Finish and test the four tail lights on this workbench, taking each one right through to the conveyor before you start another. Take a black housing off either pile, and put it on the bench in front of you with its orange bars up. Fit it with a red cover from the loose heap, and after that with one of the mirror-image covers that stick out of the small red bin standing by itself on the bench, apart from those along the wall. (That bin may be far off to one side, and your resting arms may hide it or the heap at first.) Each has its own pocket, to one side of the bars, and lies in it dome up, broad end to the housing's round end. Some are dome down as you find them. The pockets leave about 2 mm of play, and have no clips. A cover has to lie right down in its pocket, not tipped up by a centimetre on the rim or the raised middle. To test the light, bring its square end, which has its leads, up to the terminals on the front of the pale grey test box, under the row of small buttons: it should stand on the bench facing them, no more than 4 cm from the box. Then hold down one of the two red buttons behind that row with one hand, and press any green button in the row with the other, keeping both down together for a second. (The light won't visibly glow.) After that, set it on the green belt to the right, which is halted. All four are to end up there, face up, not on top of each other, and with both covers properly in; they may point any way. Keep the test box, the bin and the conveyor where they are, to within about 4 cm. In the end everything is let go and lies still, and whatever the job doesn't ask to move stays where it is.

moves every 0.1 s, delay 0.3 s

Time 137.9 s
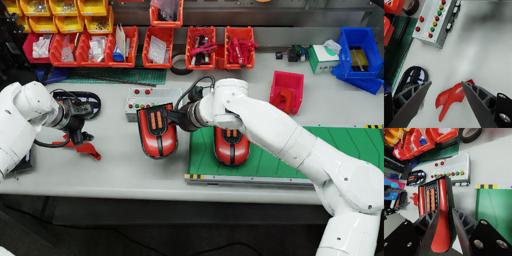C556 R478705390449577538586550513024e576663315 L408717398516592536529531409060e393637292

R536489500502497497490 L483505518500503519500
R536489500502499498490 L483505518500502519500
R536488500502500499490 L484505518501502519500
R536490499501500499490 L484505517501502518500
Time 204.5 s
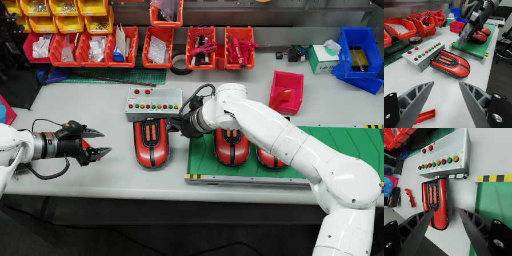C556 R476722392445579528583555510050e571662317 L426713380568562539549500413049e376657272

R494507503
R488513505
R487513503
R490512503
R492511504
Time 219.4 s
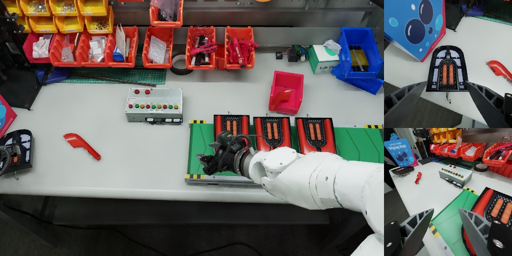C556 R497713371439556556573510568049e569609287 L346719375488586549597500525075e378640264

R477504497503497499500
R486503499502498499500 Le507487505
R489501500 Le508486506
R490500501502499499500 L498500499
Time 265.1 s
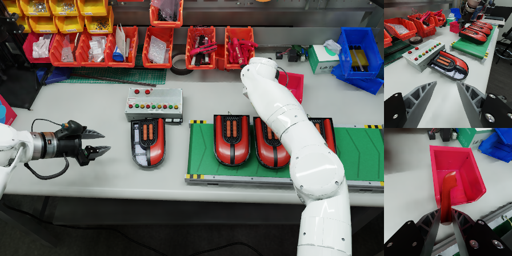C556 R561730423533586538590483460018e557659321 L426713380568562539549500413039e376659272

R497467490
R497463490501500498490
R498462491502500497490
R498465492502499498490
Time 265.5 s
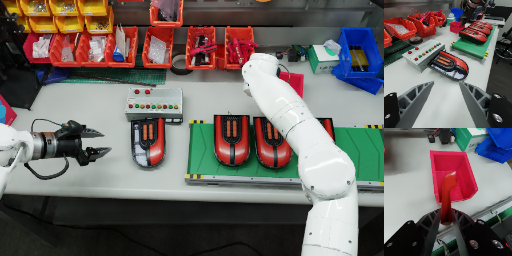C556 R561723420533587537590483460018e561655320 L426713380568562539549500413050e376659272

R504464497503499494490
R509463501504499490490
R508465502504498490490
R511468507505498487490
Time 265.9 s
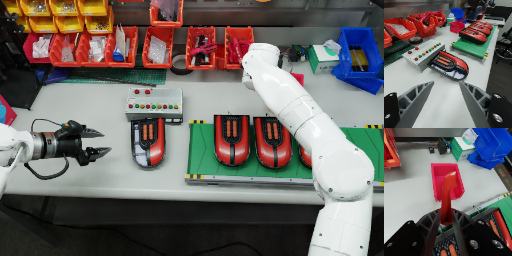C556 R561709416536585539589480460018e564648317 L426713380568562539549500413050e376659272

R517470512506498484490
R517472513506498482490
R517472514507498482490e488488499
R516472514507498483490e488487499
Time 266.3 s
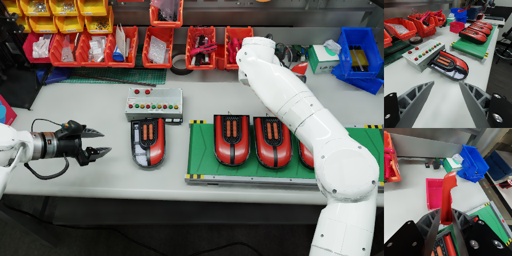C556 R566695419549575545586468460018e563643316 L426713380568562539549500413050e376659272

R520469514507498481490
R519470514506498482490
R516473514506498483490
R517472514507499483490
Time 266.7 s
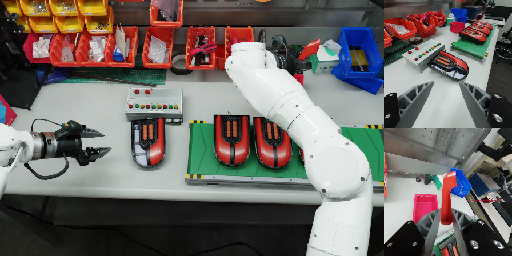C556 R573683425563556554577452458018e560640316 L426713380568562539549500413050e376659272

R518472513507499482490
R516473513506498482490
R514473513506498482490
R506471510507498482490
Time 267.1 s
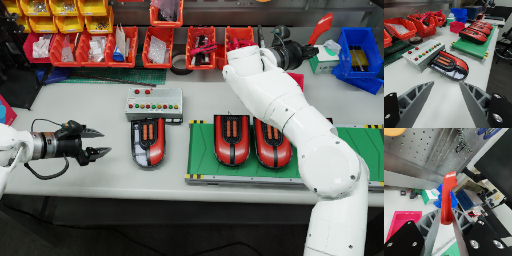C556 R580671430573533560565439454018e557639316 L426713380568562539549500413050e376659272

R498472508506497482490
R488472506506496481490
R482472504506496482490
R476472503505497483490
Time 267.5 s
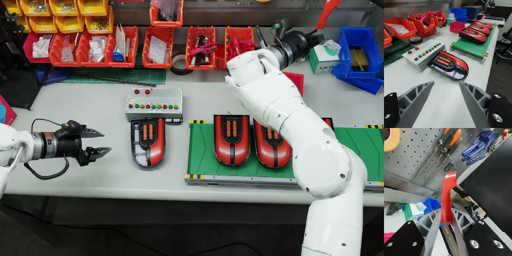C556 R584659435576507564549429449018e556640317 L426713380568562539549500413050e376659272

R475471502505497483490
R475472502505496483490
R476474502505496483490
R475472502506496483490
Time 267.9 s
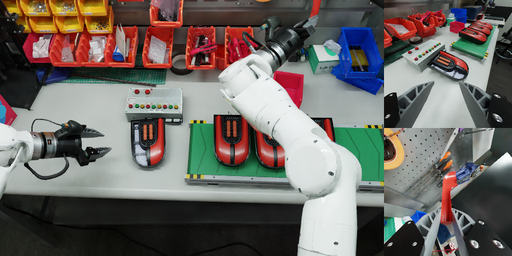C556 R577647437572483567534423445018e552640317 L426713380568562539549500413050e376659272

R474472502506496483490
R476473502505497483490
R476473502505497483490
R476472502505496483490
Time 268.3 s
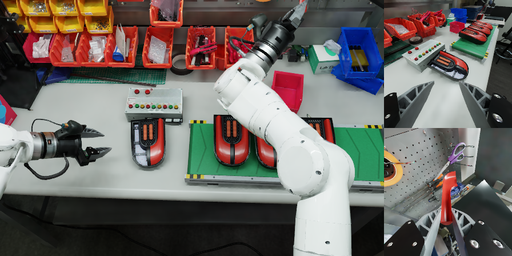C556 R568635437562462569518422440018e549640318 L426713380568562539549500413050e376659272

R475473502505496483490
R474474500506497483490
R471475499506496483490
R468484497506496483490
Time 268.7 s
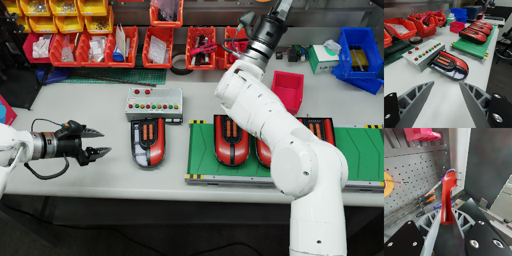C556 R558624438547444568503424435018e546641318 L426713380568562539549500413050e376659272

R466489494506496483490
R464497493505496483490
R463501492504496484490
R463506492504496486490e501507502
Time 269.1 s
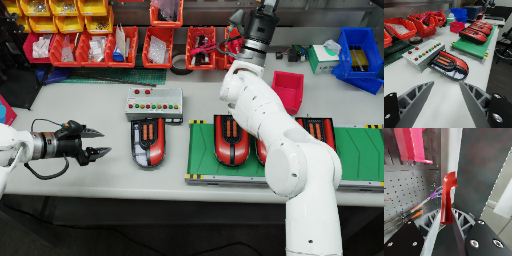C556 R546615437528429564489431428018e544642319 L426713380568562539549500413050e376659272

R463508491504496486490e502508503
R469509491503497488490
R467507490504496487490
R463507490504496486490
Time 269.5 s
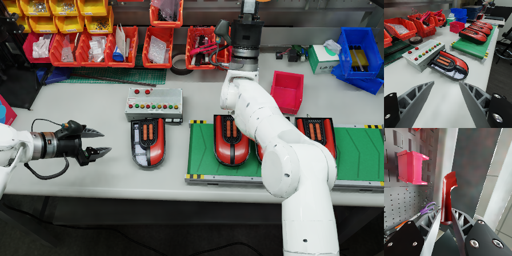C556 R531614433507420560479440422018e542644319 L426713380568562539549500413050e376659272

R463508491504496486490
R463507490504496486490
R463507490504496486490e502506502
R463506490504496486490e504505502
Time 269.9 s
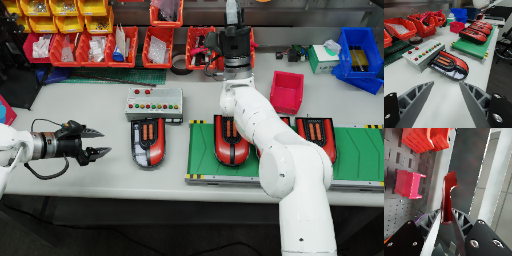C556 R518617429489417555473450418018e541646320 L426713380568562539549500413050e376659272

R471506491504497489490
R468506490504497488490
R464507489504496487490
R463506489505496486490
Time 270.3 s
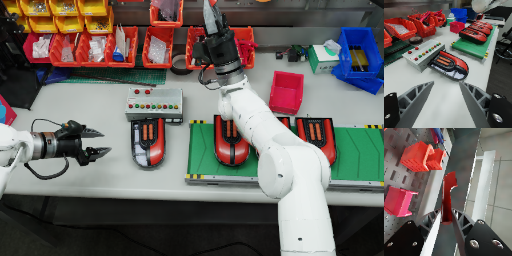C556 R503619424470418548469461414018e540647320 L426713380568562539549500413050e376659272

R464505488505496486490e501503501
R465511488505496486490e503504501
R474513489504496488490
R475519488504496487490
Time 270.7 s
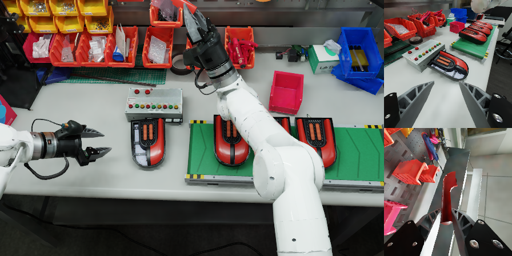C556 R489621420452422541467473410018e538648320 L426713380568562539549500413050e376659272

R475521487505496487490
R484515491503497491490
R489515493502498493490e508505502
R490515492502498494490e510506502
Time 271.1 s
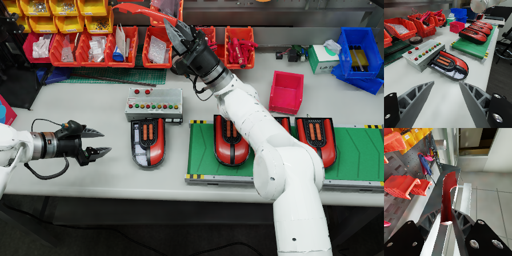C556 R478627414437430533468485406018e539649320 L426713380568562539549500413050e376659272

R497512495501498497490
R495512496501498496490
R495510496501499496490
R495508496501499497490
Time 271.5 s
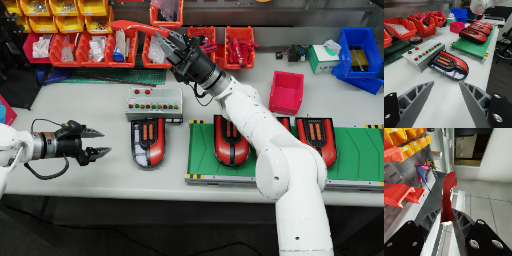C556 R473633411429436528470492405018e540650321 L426713380568562539549500413050e376659272

R494508496501498497490e507505501
R494508496501498497490e508506501
R501504499501500499490
R499505498
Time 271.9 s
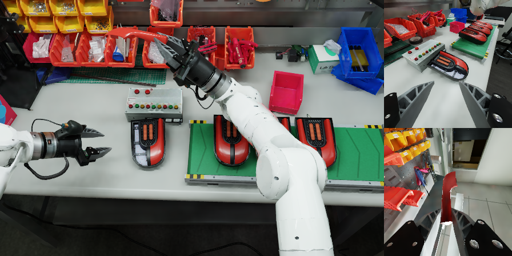C556 R471637409425439526472495404018e541651321 L426713380568562539549500413050e376659272

R499504499
R499503499
R499503499
R499502499
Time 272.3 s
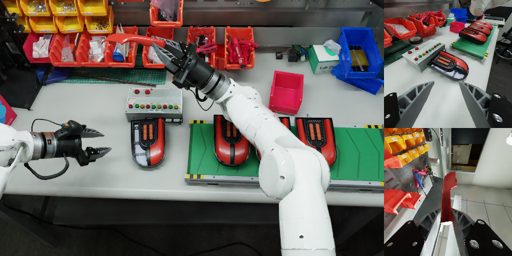C556 R470638408424440524472497404018e542652321 L426713380568562539549500413050e376659272

hold
hold
hold
R493513494502498494490
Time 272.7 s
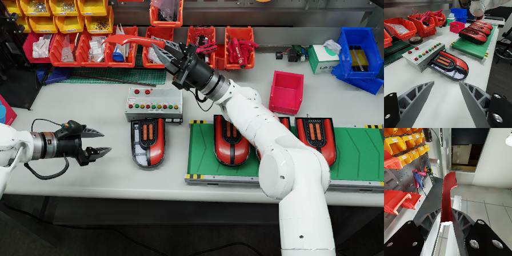C556 R470639408423441524472496404018e542652321 L426713380568562539549500413050e376659272

R487526488504496489490
R485530486504496488490
R484531486504496489490 L500495499504502499500
R484531486504496489490e504509501 L500489498508505499500
R484532486504496488490e505509501 L498483497512508498500
R489525489504497491490 L498478497516509497500
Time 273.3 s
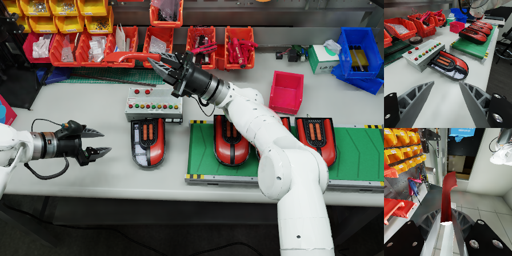C556 R465648404415450518477505403018e542653322 L426712380569561539549501413050e376659271

R487527488504496490490 L496478498516509496500
R484531486504495488490 L496479496516509496500
R483531485504496488490 L496478497516509496500
R484530485505496488490e500502500 L496479497516509496500
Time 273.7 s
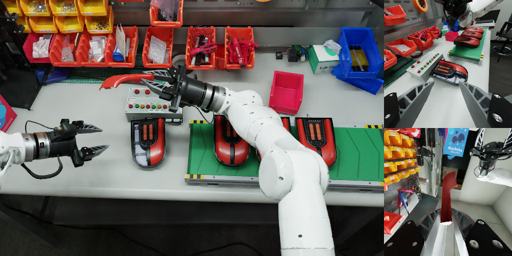C556 R459660398407464510484515402018e542655322 L426705379575551541539517409050e375660269

R484530485504495488490e501502500 L497479498516509497500
R487523489504497491490 L498480498515509497500
R491515494503498495490 L498488500509505498500
R490515492502498494490 L506498504504502499500
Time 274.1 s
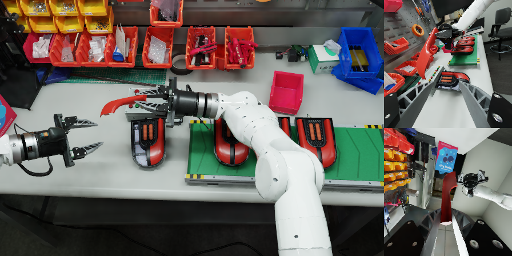C556 R453674391402482501495523403018e540655322 L425696377584537541527537411050e375661268

R491517492502498493490 L514501505503502499500
R490517490502497493490e499500500 L517501505503503499500
R493511494502498496490e503503501 L511501503
R495504498501499499490 L505501501
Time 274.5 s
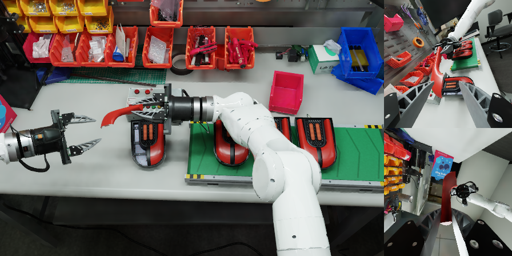C556 R449681388400492498500527404018e539655322 L426691378587530539522547415050e375661270

R496506498501499498490
R495508497501499497490
R495508496501499497490
R495507496501499497490
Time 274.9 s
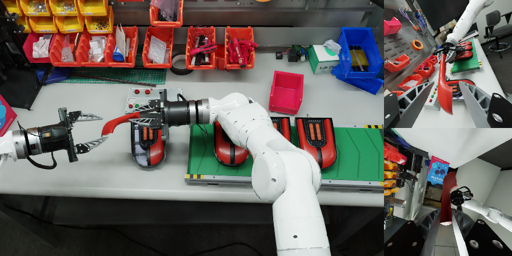C556 R447686385400498494505530405018e539655322 L430692379588529538521549415050e376661272

R495506497
R496506497501499498490e504501500
R497506497e505501500
R498498501
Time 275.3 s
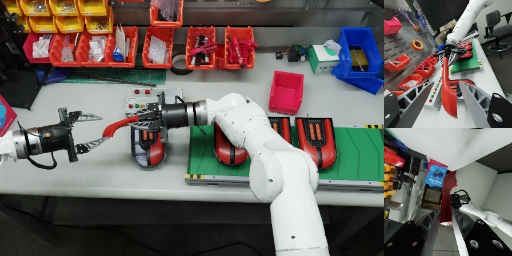C556 R446689384400502493507531405018e538655322 L430692379588529538521549415050e376661272

hold
hold
hold
L506507505499500501483
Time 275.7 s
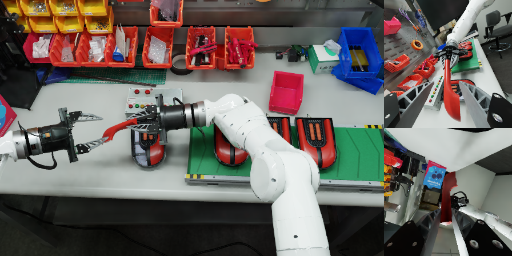C556 R445690383400504492509531405018e539655322 L430692379588529538521549415050e376661273

L512512509498501501483
L514514508498502501489
L511509507
L510506505
L509504504
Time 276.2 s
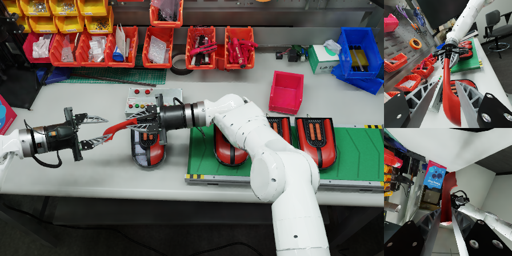C556 R445690383400504492508531405018e538656322 L433694381588530537519548414034e377661275

L509504502
L508504502
L508504502
L508504502
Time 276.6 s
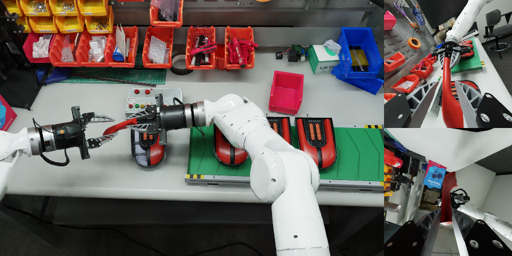C556 R444690383400504492508531405018e538656322 L437696383588529537520548414033e378661278

L507504502
L504503501
L502502500
hold
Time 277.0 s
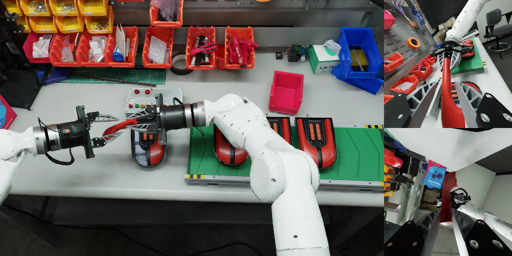C556 R444690383400504492508531405018e538656322 L440697384588529536520548414033e378661279

hold
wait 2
L500501500499500500475
L500500500499500500475
L500500500500500500486
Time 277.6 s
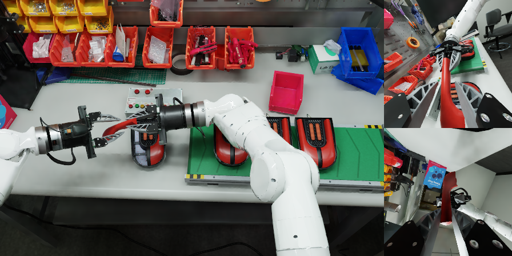C556 R444690383400504492508531405018e538656322 L440698385588530536519547414033e378661279

L500500499500500500490
L500500499500500500490
L501500499500500500490
hold
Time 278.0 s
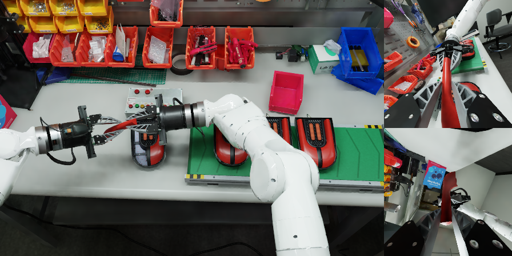C556 R444690383400504492509531405018e538656322 L440698385588530536520547414019e378661279

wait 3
R501500500500500499523
R501500500500500499523
R501500499500500499516
R500502498 L498499502
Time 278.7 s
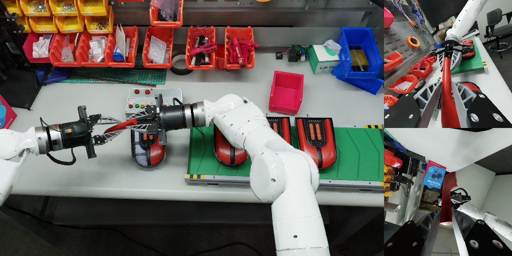C556 R444690383400504492509531405021e538656322 L440698385588530537520547414019e378661279

R501502499 L498499502
L498499502
hold
R509500500
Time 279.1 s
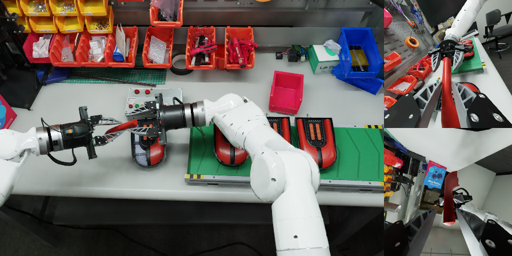C556 R444690383400504493508531405039e538655322 L441698384588530536519547414019e378661279

R517500501
R527496505499502501500 L500502502498496500490
R531494508497503502500 L501504503496491501490
R527487517493507506500e525503499 L502507502494486501490
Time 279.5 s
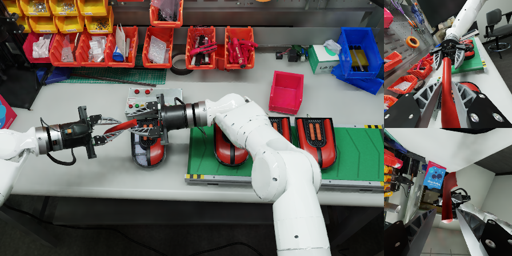C556 R447690383400505492509531405039e540655322 L440698384588530536519547414019e378661278

R519483524489510509500e523504499 L504507502493484501490
R512480526487511511500 L505508501492483501490
R508482525487511510500 L505507501493483501490
R507482525486512509500 L505507500493483501490
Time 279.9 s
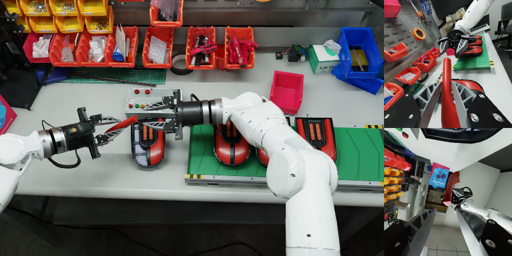C556 R457687389400500499501525403039e547654322 L440700387581534548533542415019e376661273

R507481525486512509500 L505507500492484501490
R507480525487511509500 L506507501492484501490
R506481524488511510500 L505506503493483501490
R506481525488511510500 L506506502493483501490
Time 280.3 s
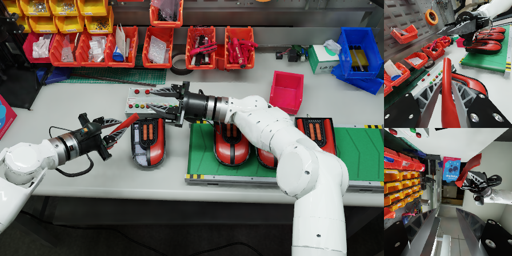C556 R461680400402488518482504402039e552653321 L440704389565542563554533423019e374662265

R506481524487511509500 L506507501492483502490
R506480525487511509500 L507507502492484502490
R506479524487511510500 L507506502493484502490
R506482523487511510500 L506506503493484502490
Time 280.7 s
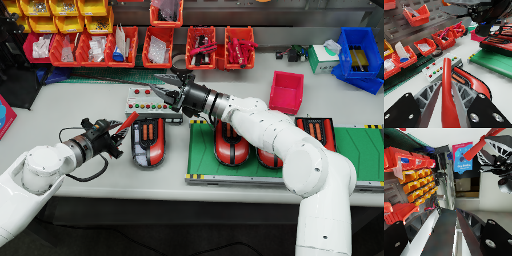C556 R464673411409481537466483407039e554650320 L440707391546551573573525437019e374661265

R506484522487511509500 L507508502492484502490
R507490518486510509500 L506509503492483502490e512497530
R508494514486510509500e510494496 L506509503493484502490e515498532
R511505509485509508500e513496496 L507509503493484502490
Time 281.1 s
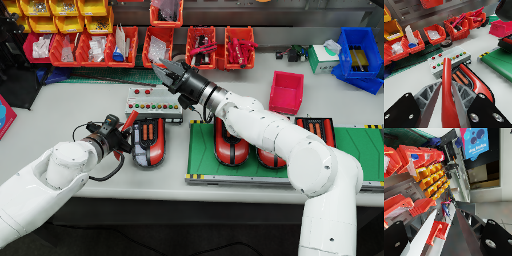C556 R467667422419479555455461420039e556646319 L440710393525560576587521455019e376659273

R512510505485508509500 L504508504492483502490
R513516502484508508500 L504507505492483501490
R513519500484508508500 L503507506493482501490
R514519499484508508500 L503509506493482502490
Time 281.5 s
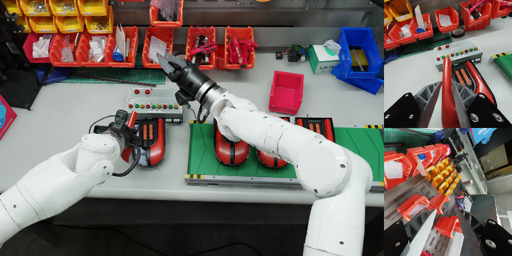C556 R472667428431484570450440437039e559643317 L441714394504569572595519477019e382656286

R514520500484508508500 L503511506492483502490
R513519500484507508500 L502519505494487501490
R513520500484507508500 L501526504497492501490
R514520500484508508500 L500521500498496501490
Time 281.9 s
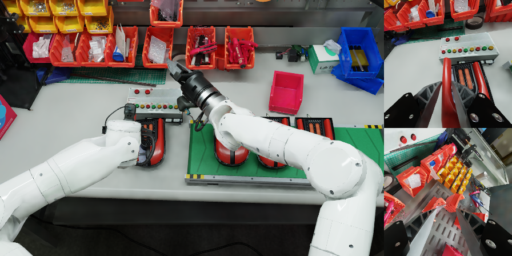C556 R478675429442495581451422460039e564642316 L442718395485577562598519500019e393653299

R513520499484508508500 L499510499
R513519499484508508500
R513519500484508507500
R511518497485507508500
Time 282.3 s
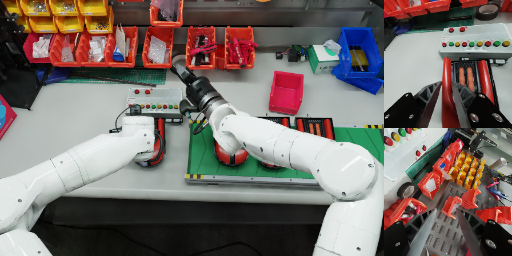C556 R485685430452509587457411485039e567642314 L443725397478579557598520509019e399654305

R509516494485507509500e510506498 Le502492499
R506515488484507509500e512505496 Le502491499
R503512484484506510500
R499508478485505511500
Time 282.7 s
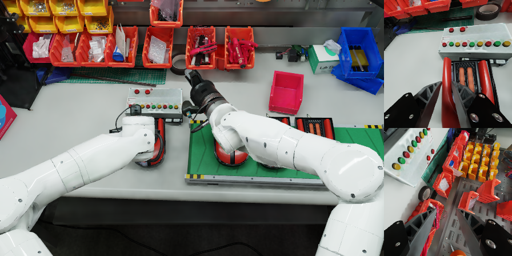C556 R491693430460525588466406511039e570642313 L443725397478579557598520509019e399654305

R498505474485506511500
R496504471485505511500
R495503471485505511500
R496504471485505511500 Le502492499
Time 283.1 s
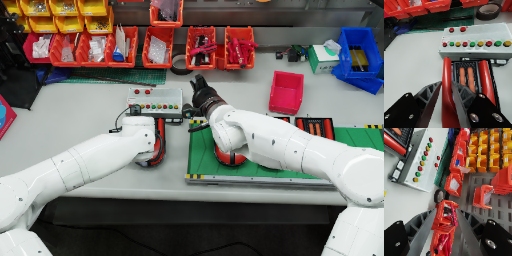C556 R493699423464540584482408536039e574643312 L442725397478579557597520509019e400652305

R495503471486505511500 Le502491499
R496503471486505511500
R496504471485505511500
R496506471485506512500
